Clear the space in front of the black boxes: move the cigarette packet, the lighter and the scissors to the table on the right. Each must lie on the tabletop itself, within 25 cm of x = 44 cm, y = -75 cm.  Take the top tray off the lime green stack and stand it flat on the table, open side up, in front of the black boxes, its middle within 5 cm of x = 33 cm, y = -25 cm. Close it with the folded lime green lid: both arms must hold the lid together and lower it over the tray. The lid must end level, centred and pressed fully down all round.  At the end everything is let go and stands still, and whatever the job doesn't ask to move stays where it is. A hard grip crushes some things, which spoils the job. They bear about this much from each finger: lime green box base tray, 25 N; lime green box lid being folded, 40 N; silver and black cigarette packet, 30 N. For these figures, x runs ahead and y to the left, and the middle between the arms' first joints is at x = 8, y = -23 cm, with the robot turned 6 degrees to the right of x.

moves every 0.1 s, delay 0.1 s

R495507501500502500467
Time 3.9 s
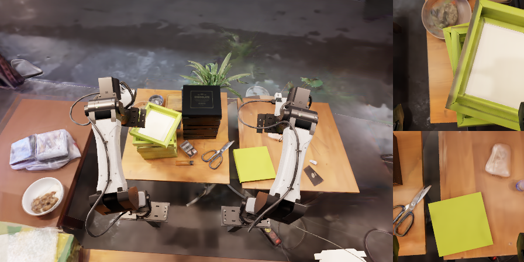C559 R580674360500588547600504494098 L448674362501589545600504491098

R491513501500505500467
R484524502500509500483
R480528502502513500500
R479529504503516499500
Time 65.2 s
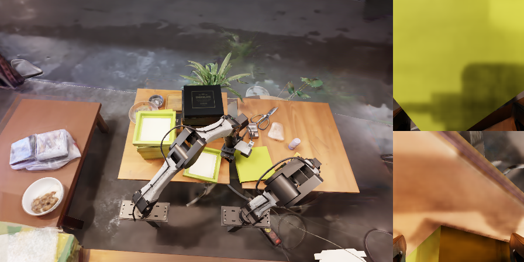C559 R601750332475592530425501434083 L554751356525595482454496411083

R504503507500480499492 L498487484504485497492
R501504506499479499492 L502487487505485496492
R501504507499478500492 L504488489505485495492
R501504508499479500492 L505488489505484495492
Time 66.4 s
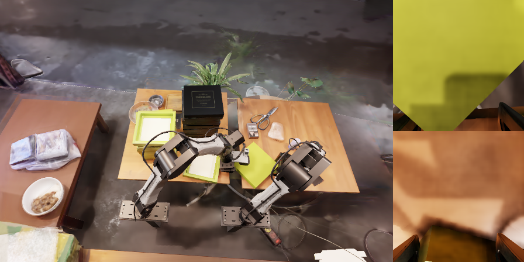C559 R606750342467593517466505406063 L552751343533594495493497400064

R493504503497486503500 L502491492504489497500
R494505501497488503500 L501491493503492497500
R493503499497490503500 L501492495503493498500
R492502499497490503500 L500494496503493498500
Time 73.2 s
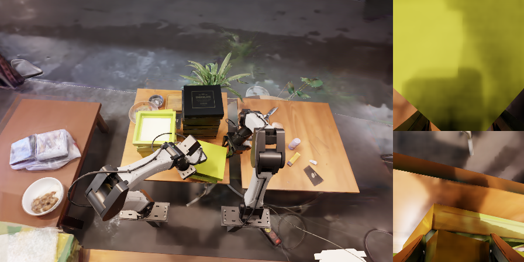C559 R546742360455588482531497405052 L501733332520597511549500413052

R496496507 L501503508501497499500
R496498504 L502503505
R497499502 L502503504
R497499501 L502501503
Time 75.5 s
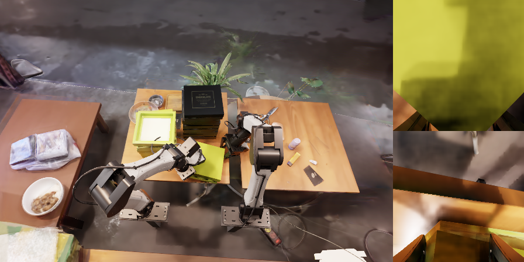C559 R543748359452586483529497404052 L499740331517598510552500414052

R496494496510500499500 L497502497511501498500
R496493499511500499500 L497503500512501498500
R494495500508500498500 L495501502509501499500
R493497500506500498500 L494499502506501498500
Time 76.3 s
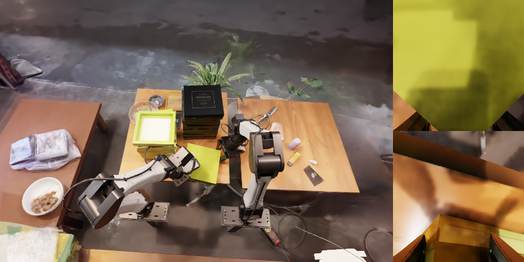C559 R538747358455589490530504405052 L494745329520596518553505415052

R502502500500500490500 L503506503502503490500
R504504500501500492500 L506505504502504492500
R506506499500500494500 L507503503502504494500
R506508499500500495500 L507502503501504496500
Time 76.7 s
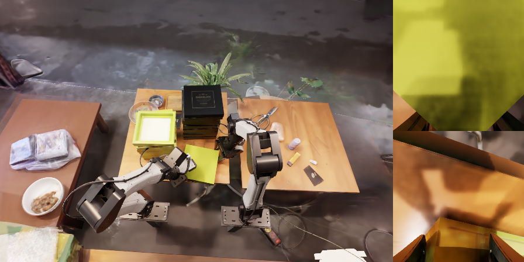C559 R537748358460591490530502405052 L493748329526595518554502416052

R505511499500500496500 L506503502501503497500
R504513498 L505504501501503498500
R503515497 L505505500501503498500
R503514497 L504503500500503498500
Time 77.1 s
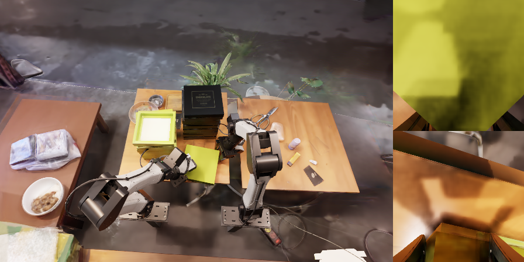C559 R538749359461592490529503404052 L493750329527595519553501416052

R503511497 L504500500500503498500
R503510497 L504499500500503498500
R503510497 L505499500500503498500
R503510497 L505499500500503498500
R503510497 L504499500500503498500
R503510497 L505499500501503498500
R503510497 L505499500501503498500
R503510497 L504499500501503498500
R503510497 L504499500501503498500
R503510497 L504499500501503498500
R503510497 L504499500501503498500
R503510497 L504499500501503499500
R503510497 L504499500501503498500
R505509498 L502498499501503498500
R507509499 L501498498501503498500
R508509500 L499498497500503499500
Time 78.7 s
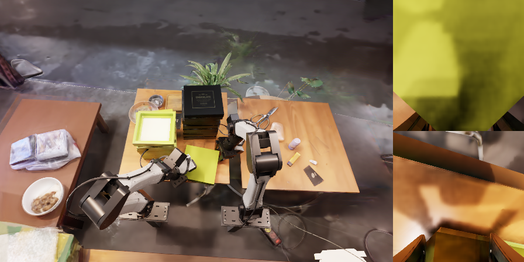C559 R538750359461592490529502404052 L494751329527594519554501416052

R509508501 L498497496500503499500
R513508503 L495497493500503499500
R517507506 L491497490500503499500
R520506509500499498539 L487497487499503500540
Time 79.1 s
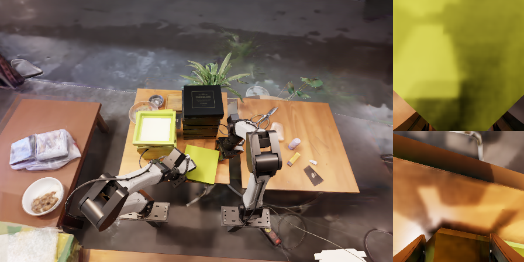C559 R538750359459591489528501404052 L493750330529593521553502415052

R524505511501498497539 L483499484497503501540
R528498516504498495521 L477501476494503505521
R532493521507498493500 L471504467489503509500
R532483520508498492500 L470500461487503512500
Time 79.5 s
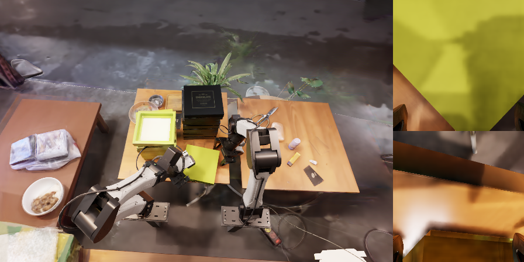C559 R538749357455588484529497404091 L495742334539587531554506416092

R531476518508498492500 L470495459485503513500
R530471515508498491500 L472489462485503513500
R530468514509498491500 L474486464486502513500
R528475513509498491500 L474499464485502513500
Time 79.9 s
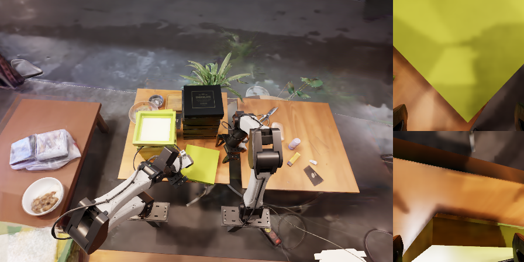C559 R541743359455587482529495404091 L494734332539586531553506416092

R526484513510498491500 L473510464484502514500
R525493513509498491500 L474518466484502514500
R525496514509498491500 L476517469486502513500
R524496516510498491500 L478515472487502512500
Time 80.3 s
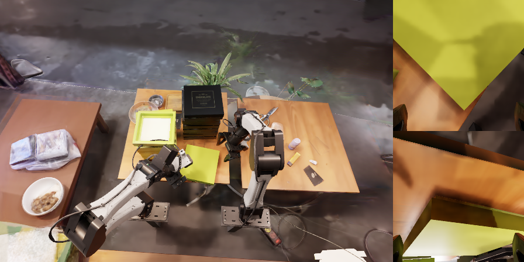C559 R541739358455587481529495404091 L492733330538588529553505415092

R524497517511499491500 L478514472488502511500
R522497516510499491500 L480513474488502511500
R517499513508498492500 L482512476489501510500
R511501509506498494500 L484510480491501509500
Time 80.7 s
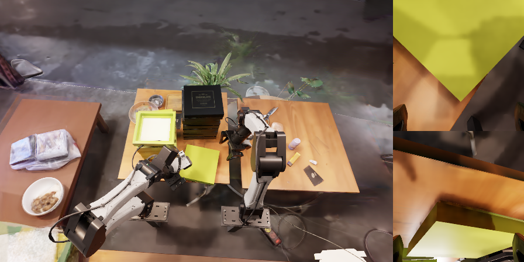C559 R545738361458590487529500404091 L491734327535590525552504415092

R507504505503499496500 L486510482492501507500
R504503502 L488508485493500506500
R502502500 L490506488494500504500
L493505492496500503500
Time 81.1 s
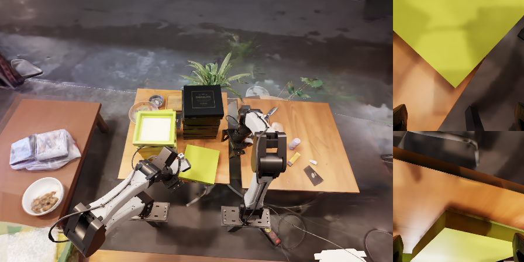C559 R547738362462592489531502405091 L488736324531593520551502414092

L496503495498500502500
R499501498 L499501498
R499501498
R499501498
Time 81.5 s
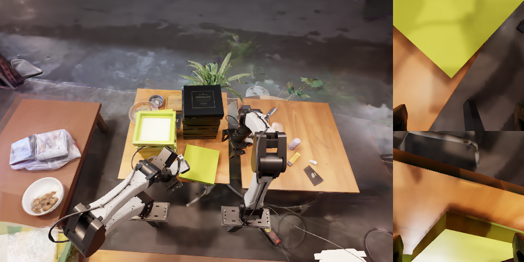C559 R547738363462592490531502405091 L487736323529594518551501414092

R499501498
R499501498
R499500498
hold
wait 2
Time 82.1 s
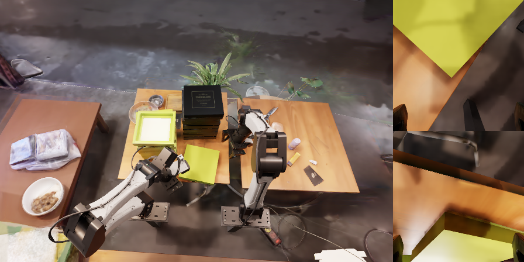C559 R547738362462592489531501405091 L487736323529594519551501414092

hold
hold
hold
hold
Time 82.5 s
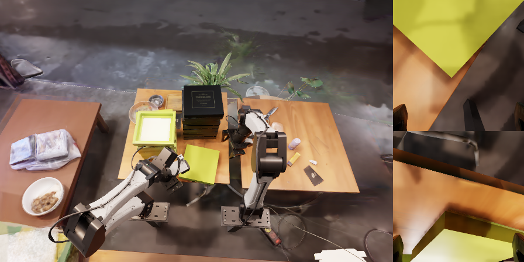C559 R547738362462592489530502405091 L487736323529594519551501414092

hold
hold
hold
hold
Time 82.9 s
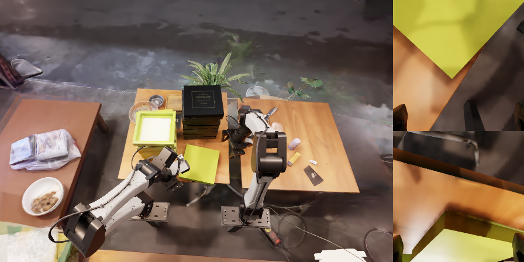C559 R547738362462592489530502405091 L487736323529594519551502414092

hold
hold
hold
hold
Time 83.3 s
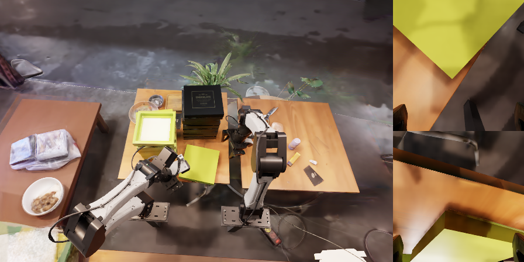C559 R547738362462592489530502405091 L487736323529594519551502414092

done
